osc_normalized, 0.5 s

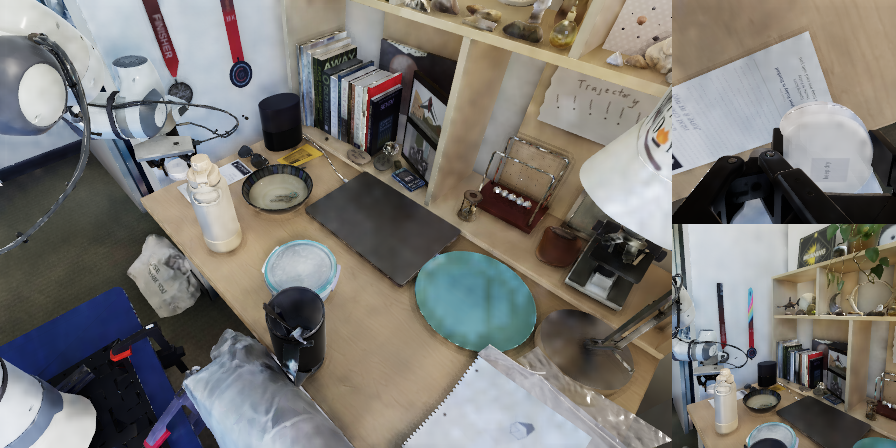R 469 487 78, 6 16 -99, -93 38 0, 62. Camera 273 -454 744, 44 53 -72, 77 -64 0

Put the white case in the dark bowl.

[0.201, -0.098, 0.022, 0.010, 0.014, 0.075, 0.51]
